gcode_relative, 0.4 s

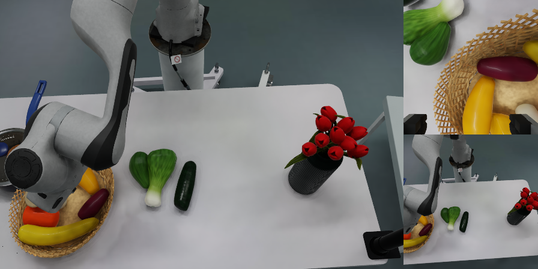R 675 -15 141, -32 -8 -94, 92 -28 -29, 78. Camera 894 368 967, -45 -13 -88, -30 96 1

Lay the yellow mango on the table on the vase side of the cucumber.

G91 G1 X7.1 Y-26.7 Z-22.0 A1.4 B2.8 C6.1 S77.8
